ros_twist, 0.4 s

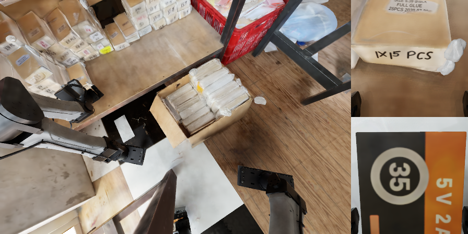R -297 3 76, -10 30 -95, 94 35 1, 98. L 276 613 230, 59 59 -56, 71 -71 0, 98. Camera 68 25 777, 25 13 -96, 17 -98 -9

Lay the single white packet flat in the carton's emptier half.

right_twist: {linear: {x: -0.005, y: 0.012, z: -0.033}, angular: {x: 0.00, y: 0.00, z: 0.00}}
right_gripper: {position: 0.098}
left_twist: {linear: {x: 0.012, y: 0.011, z: -0.006}, angular: {x: 0.00, y: 0.01, z: -0.01}}
left_gripper: {position: 0.098}
